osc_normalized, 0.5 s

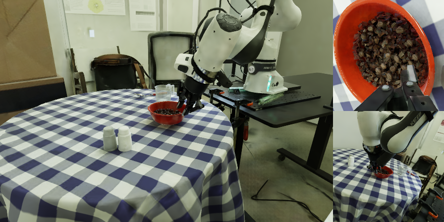R 511 137 73, 8 -51 -86, -15 84 -52, 32. Camera 851 763 347, -38 -85 -37, -91 41 0

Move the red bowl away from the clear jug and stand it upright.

[0.003, -0.028, -0.050, 0.000, 0.000, 0.000, 0.28]
